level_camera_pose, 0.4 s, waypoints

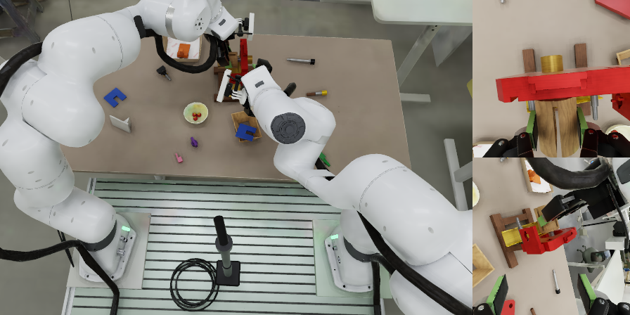R 53 841 587, -18 62 77, 25 -72 64, 88. L -16 931 736, 27 96 0, 3 0 -100, 52. Camera 1076, 1 92 38, 100 -1 0
R513710397482562577525428564088 L496733434527596500503500400052

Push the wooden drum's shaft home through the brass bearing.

L500733434527596500503500400011
